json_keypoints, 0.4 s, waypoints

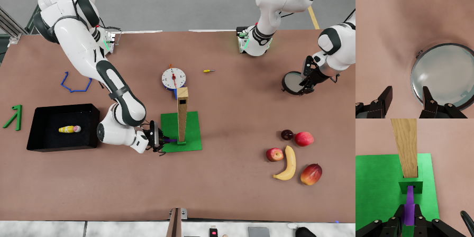R 631 -48 58, -6 67 -74, 100 8 -1, 19. L 343 706 95, 0 0 -100, -92 38 0, 51. Camera 819 26 939, -33 -2 -94, 0 100 -2
{"right": {"points": [638.1, -128.4, 147.1, 611.5, -49.8, 58.2, 650.6, -46.7, 58.0]}, "left": {"points": [343.7, 705.1, 215.2, 310.5, 719.0, 95.3, 376.1, 692.0, 95.0]}}

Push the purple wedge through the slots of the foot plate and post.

{"right": {"points": [637.4, -114.3, 147.2, 621.4, -35.0, 58.0, 641.4, -33.6, 58.0]}, "left": {"points": [343.4, 705.1, 214.6, 310.2, 718.7, 94.8, 375.3, 692.0, 94.4]}}
